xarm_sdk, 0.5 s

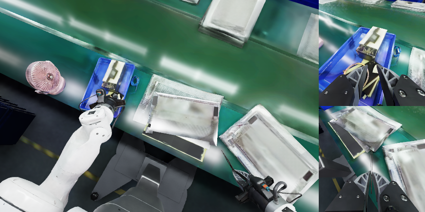R 247 -302 96, 32 42 -85, 79 -61 0, 4. L 325 338 91, 57 38 -73, 55 -84 -1, 23. Camera 221 33 723, 24 12 -96, 42 -91 0
right.set_servo_cartesian([247.4, -301.8, 96.2, -180.0, -31.8, 52.4])
right.set_gripper_position(46)
left.set_servo_cartesian([324.6, 337.5, 90.5, -179.5, -43.5, 32.7])
left.set_gripper_position(248)

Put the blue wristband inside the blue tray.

right.set_servo_cartesian([247.4, -301.8, 96.1, -180.0, -31.8, 52.4])
right.set_gripper_position(0)
left.set_servo_cartesian([338.8, 327.1, 99.6, -180.9, -44.4, 33.4])
left.set_gripper_position(253)
